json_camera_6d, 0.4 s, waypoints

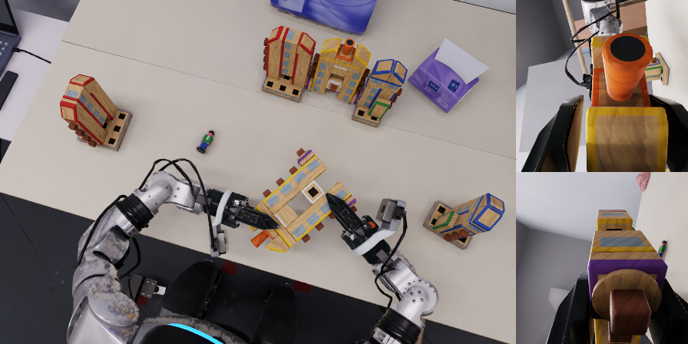R 131 49 716, -65 -75 15, 11 10 99, 31. L 30 96 722, 94 32 -14, 11 9 99, 47. Camera 857, 0 -29 -96
{"right": {"position": [0.131, 0.049, 0.716], "rotation": [0.755, -0.655, -0.015, 0.107, 0.100, 0.989], "gripper": 0.031}, "left": {"position": [0.030, 0.096, 0.722], "rotation": [-0.332, 0.942, -0.051, 0.114, 0.094, 0.989], "gripper": 0.047}}

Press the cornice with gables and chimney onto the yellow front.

{"right": {"position": [0.134, 0.047, 0.716], "rotation": [0.769, -0.638, -0.034, 0.119, 0.091, 0.989], "gripper": 0.000}, "left": {"position": [0.029, 0.097, 0.722], "rotation": [-0.346, 0.936, -0.060, 0.108, 0.103, 0.989], "gripper": 0.050}}
